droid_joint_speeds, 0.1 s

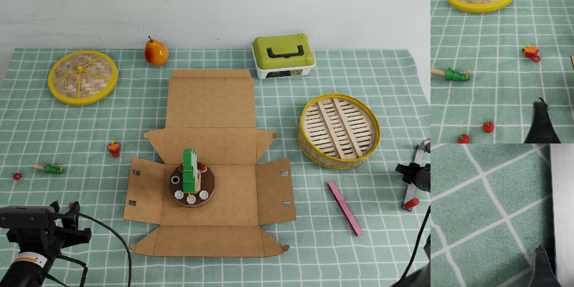R joints -41 110 -57 36 12 -46, 348 -559 12, 47 -24 -85, -46 -89 0, 38. L joints 2 24 -25 -3 35 4, 201 297 204, 86 -1 -52, -1 -100 -1, 35. Camera 0 -3 851, 47 0 -88, 0 -100 0

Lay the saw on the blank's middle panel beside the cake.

[-0.01, -0.02, 0.08, 0.42, -0.06, -0.40, 1.00, 0.00, 0.00, 0.00, 0.00, 0.00, 0.00, 0.64]
